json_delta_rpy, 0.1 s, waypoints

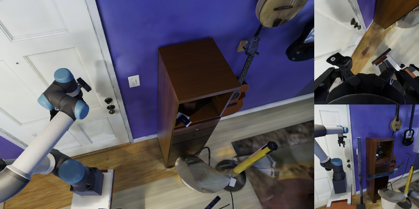R 21 351 307, -2 4 -100, 71 -70 -4, 85. Camera 446 -258 1325, 1 51 -86, 100 -1 0

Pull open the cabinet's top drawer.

{"arm": {"position": {"x": 95.2, "y": 35.9, "z": -49.4}, "rotation": {"roll": 4.1, "pitch": 1.5, "yaw": -3.2}}}
